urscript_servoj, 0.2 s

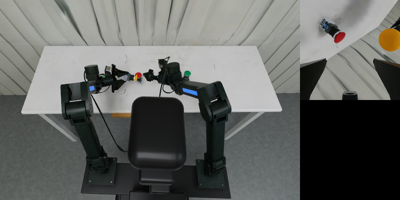R joints 24 122 73 17 -27 34, 477 42 156, 52 71 -48, -31 67 67, 83. L joints 11 115 61 13 64 -62, 453 168 179, 48 -83 -28, -28 15 -95, 42. Camera -125 40 974, 48 0 -88, 2 -100 2
servoj([0.4177, 2.1252, 1.2674, 0.2924, -0.4662, 0.5876]) # right
rq_move(3) # right
servoj([0.1852, 1.9992, 1.0668, 0.2222, 1.1174, -1.0794]) # left
rq_move(126) # left

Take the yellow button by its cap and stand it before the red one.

servoj([0.3773, 2.0481, 1.1097, 0.5067, -0.5476, 0.7853]) # right
rq_move(1) # right
servoj([0.1224, 2.0444, 0.9937, 0.5765, 1.1188, -1.4557]) # left
rq_move(255) # left
